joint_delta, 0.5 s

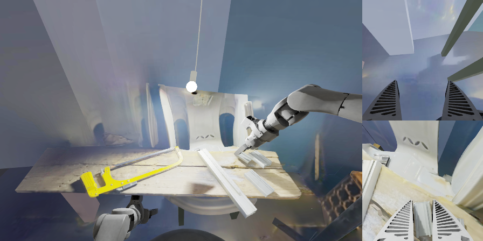R joints 29 -67 -88 -96 80 -60 5, 584 -291 32, 32 19 -93, 53 -85 1, 47. L joints 68 0 1 -103 0 55 -1, 431 216 -248, 51 -3 -86, -2 -100 2, 119. Base. Camera 38 23 592, 84 -1 -55, -1 -100 0

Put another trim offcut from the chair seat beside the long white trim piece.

R497502498503492504508519 L500500500500500500500499 B500500500
